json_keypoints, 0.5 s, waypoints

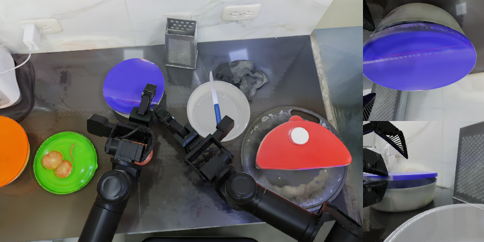R 521 173 80, 71 68 -21, -15 -15 -98, 9. L 565 177 62, 79 -19 -59, 57 -15 81, 95. Camera 185 90 1022, 30 0 -95, 1 -100 0
{"right": {"points": [435.7, 91.6, 104.6, 522.7, 174.7, 93.9, 518.5, 170.5, 65.7]}, "left": {"points": [470.2, 200.1, 132.0, 597.3, 168.9, 108.2, 532.3, 185.7, 15.3]}}

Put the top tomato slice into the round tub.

{"right": {"points": [435.7, 91.5, 104.6, 522.0, 174.1, 89.2, 519.0, 171.1, 69.7]}, "left": {"points": [419.8, 208.0, 162.1, 545.6, 174.9, 134.6, 478.9, 195.2, 43.7]}}
